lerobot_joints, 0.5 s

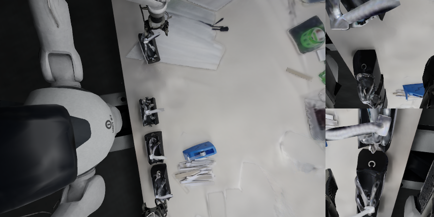R joints 98 -81 -122 -130 128 36 17, 236 -442 325, 3 -17 -99, -99 -14 -1, 100. L joints -69 -51 96 -89 -119 57 -30, 381 432 307, -7 -11 -99, 99 -12 -6, 101. Camera 341 14 1036, 1 3 -100, 99 -16 1
{"right_j1.pos": 98.5, "right_j2.pos": -80.6, "right_j3.pos": -122.3, "right_j4.pos": -130.0, "right_j5.pos": 128.1, "right_j6.pos": 36.3, "right_j7.pos": 16.5, "right_grip.pos": 84, "left_j1.pos": -68.7, "left_j2.pos": -51.4, "left_j3.pos": 95.6, "left_j4.pos": -89.2, "left_j5.pos": -119.3, "left_j6.pos": 57.1, "left_j7.pos": -30.3, "left_grip.pos": 84}

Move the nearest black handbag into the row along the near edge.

{"right_j1.pos": 98.3, "right_j2.pos": -80.8, "right_j3.pos": -122.4, "right_j4.pos": -130.0, "right_j5.pos": 128.1, "right_j6.pos": 36.0, "right_j7.pos": 16.8, "right_grip.pos": 84, "left_j1.pos": -75.3, "left_j2.pos": -60.3, "left_j3.pos": 113.6, "left_j4.pos": -101.4, "left_j5.pos": -144.5, "left_j6.pos": 49.9, "left_j7.pos": -16.3, "left_grip.pos": 84}
